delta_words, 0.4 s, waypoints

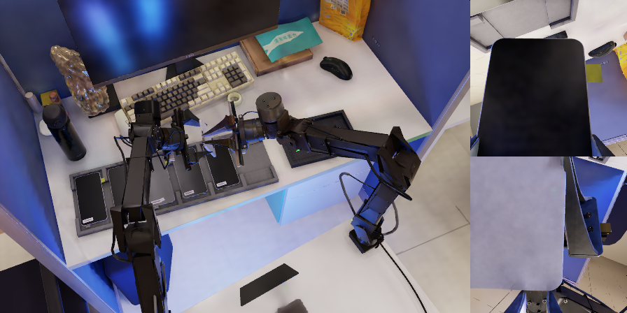R -78 951 626, -98 21 -7, 14 33 -93, 16. L -86 1024 673, 77 54 35, -19 -33 93, 76. Camera 1209, -1 86 52, 100 1 0

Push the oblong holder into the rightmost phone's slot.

R right 0 cw 1 open 25 L down 1 tipaway 0 close 14
